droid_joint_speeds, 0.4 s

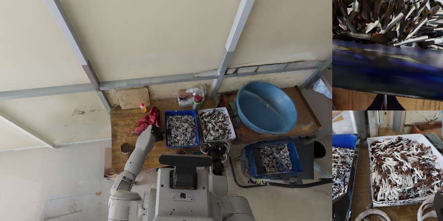R joints 31 -3 -4 126 -3 -25 -1, 443 -259 167, 93 -4 -36, -4 -100 2, 89. L joints 9 18 -22 -91 -53 33 82, 517 121 14, 7 -27 -96, -97 -22 0, 3. Camera -17 54 1432, 49 2 -87, 5 -100 0

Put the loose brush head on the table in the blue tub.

[0.00, 0.00, 0.00, 0.00, 0.00, 0.00, 0.00, 0.01, 0.01, 0.03, 0.02, -0.08, -0.02, 0.03, 0.10, 1.00]
